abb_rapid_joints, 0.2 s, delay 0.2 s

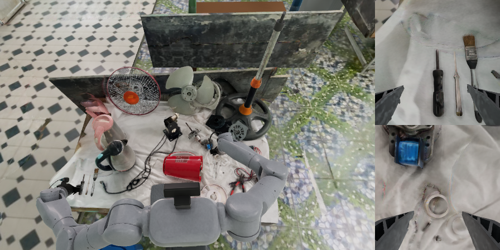R joints -39 -44 9 -78 106 48 -36, 448 -228 65, 17 2 -99, 17 -99 1, 57. L joints 109 -36 -115 -51 -17 20 -46, 272 664 85, 52 5 -85, 0 -100 -7, 78. Camera -96 -20 1329, 52 -1 -85, -4 -100 -2
T_ROB_R: MoveAbsJ [-38.7,-44.4,8.7,-78.3,106.4,47.8,-36.4], vmax, fine, tool0;
T_ROB_R: g_MoveTo 56.8;
T_ROB_L: MoveAbsJ [108.9,-36.3,-114.7,-51.1,-16.9,19.7,-46.1], vmax, fine, tool0;
T_ROB_L: g_MoveTo 77.9;

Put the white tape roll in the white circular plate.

T_ROB_R: MoveAbsJ [-37.4,-46.6,3.2,-73.8,105.0,44.4,-31.7], vmax, fine, tool0;
T_ROB_R: g_MoveTo 57.8;
T_ROB_L: g_MoveTo 78.4;
